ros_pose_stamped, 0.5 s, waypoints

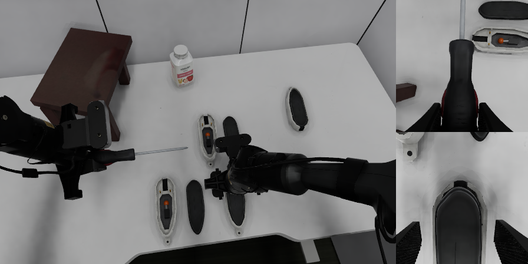R 269 -83 43, 25 -1 -97, -1 -100 1, 63. L 291 189 199, 21 -33 -92, -98 -7 -19, 32. Camera 29 29 693, 52 -6 -86, -11 -99 0
right_pose: {position: {x: 0.2685, y: -0.0829, z: 0.0431}, orientation: {x: 0.992, y: -0.002, z: 0.124, w: 0.007}}
right_gripper: {position: 0.0634}
left_pose: {position: {x: 0.2908, y: 0.1887, z: 0.1990}, orientation: {x: 0.707, y: -0.679, z: 0.193, w: 0.048}}
left_gripper: {position: 0.0321}

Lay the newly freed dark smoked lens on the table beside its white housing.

right_pose: {position: {x: 0.2725, y: -0.0834, z: 0.0451}, orientation: {x: 0.992, y: -0.008, z: 0.128, w: 0.005}}
right_gripper: {position: 0.0637}
left_pose: {position: {x: 0.2908, y: 0.1887, z: 0.1984}, orientation: {x: 0.706, y: -0.679, z: 0.197, w: 0.050}}
left_gripper: {position: 0.0180}
